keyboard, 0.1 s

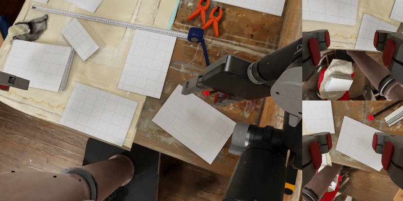R 108 654 160, -27 96 7, 91 28 -30, 101. L -556 646 207, 38 92 -4, 91 -39 -13, 106. Camera 823, -9 97 21, 100 9 0

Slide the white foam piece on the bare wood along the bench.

R> a3 f6 w3 e2 j3 x6 L> d29 f8 s3 k1 e1 l4
